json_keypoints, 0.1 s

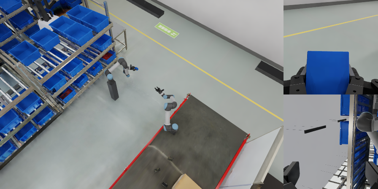R 405 -73 255, -3 91 42, -1 42 -91, 85. L 643 679 -14, 72 -61 -32, -63 -77 6, 43. Camera -1248 -1064 3416, 37 31 -88, 65 -76 1
{"right": {"points": [407.8, -181.2, 204.4, 405.4, -94.8, 302.8, 403.9, -50.4, 207.9]}, "left": {"points": [556.9, 753.1, 25.2, 623.3, 654.9, -11.5, 663.3, 703.9, -15.5]}}

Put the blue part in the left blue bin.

{"right": {"points": [407.8, -181.2, 204.5, 405.4, -94.8, 302.9, 403.9, -50.3, 207.9]}, "left": {"points": [560.4, 864.3, 6.1, 652.8, 799.4, -36.2, 663.8, 820.4, -37.7]}}
